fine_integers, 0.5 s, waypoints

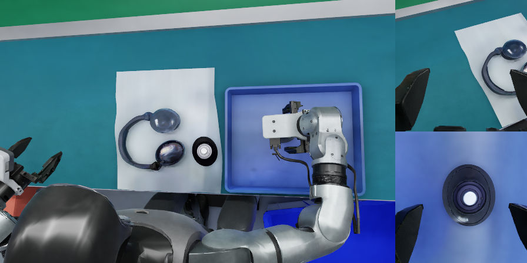R 231 -246 54, -2 33 -94, 100 6 0, 82. L 154 286 227, 75 -29 -60, -33 -94 3, 82. Camera 155 -192 850, 8 20 -98, 5 -98 -20
23093,-24590,5372,-19698,-20933,-3413,8180,15396,28590,22664,26237,-4321,13064,8175

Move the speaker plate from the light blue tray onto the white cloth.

23303,-24778,5172,-19645,-21169,-3171,8180,15397,28592,22667,26239,-4324,13064,8175
